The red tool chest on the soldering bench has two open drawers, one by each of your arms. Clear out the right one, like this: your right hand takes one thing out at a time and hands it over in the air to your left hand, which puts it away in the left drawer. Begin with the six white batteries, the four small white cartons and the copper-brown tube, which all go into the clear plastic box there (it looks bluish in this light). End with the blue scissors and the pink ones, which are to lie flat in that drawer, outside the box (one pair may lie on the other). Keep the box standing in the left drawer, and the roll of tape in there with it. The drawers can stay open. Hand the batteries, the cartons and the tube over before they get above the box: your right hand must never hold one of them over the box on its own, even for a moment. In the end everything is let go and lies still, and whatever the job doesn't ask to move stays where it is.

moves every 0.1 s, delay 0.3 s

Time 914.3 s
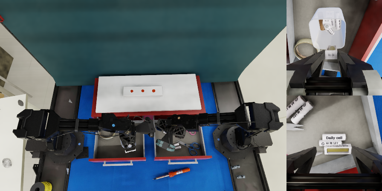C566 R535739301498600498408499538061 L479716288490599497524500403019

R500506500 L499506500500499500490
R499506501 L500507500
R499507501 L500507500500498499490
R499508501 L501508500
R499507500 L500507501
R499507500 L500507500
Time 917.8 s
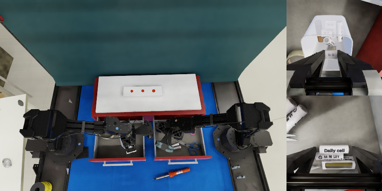C566 R536750301498600498408499538057 L479732289490599497527500404020

R499500500500500500495
R500500500500500500495
R500500500500500500505
hold
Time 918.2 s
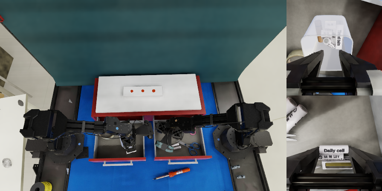C566 R536750301498600498408499538048 L479733289490599497527500404026

hold
R500491500 L500489499
R500482500 L500478500
R497469499500504504500 L508470500501494494500
R490457498501509510500 L516466499501488488500
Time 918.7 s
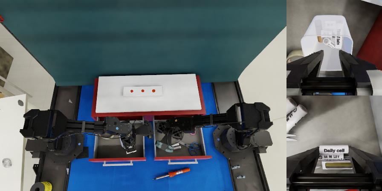C566 R536750301498600498408499538048 L479733289490599497527500404026

R487459496501513513500 L520472500501484484500
R486464494501514515500 L522476500500484482500
R487469492500515516500 L522480500499483482500
R489473491499515515500 L520482499498483483500
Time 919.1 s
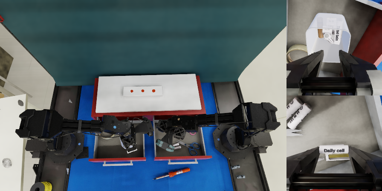C566 R536743301495600498411496545048 L480726289495600497536499407026

R490475491498514515500 L519484499498483484500
R489476491498514515500 L518486500497483484500
R489476491497514515500 L519486499496483483500
R490477491496514516500 L518486498495484483500
